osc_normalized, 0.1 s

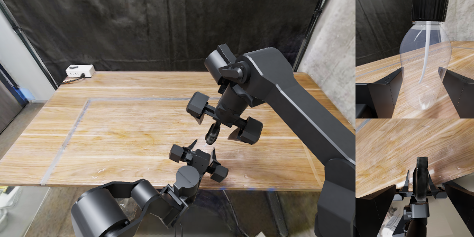R 365 -74 226, 25 12 -96, -42 -88 -22, 86. L 392 -56 105, 93 -37 -1, -37 -91 -20, 56. Camera 29 28 621, 69 1 -72, 1 -100 0

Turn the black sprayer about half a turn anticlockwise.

[0.005, -0.001, -0.002, 0.000, 0.000, 0.000, -1.00, 0.000, 0.000, 0.000, 0.000, 0.000, 0.000, 0.67]
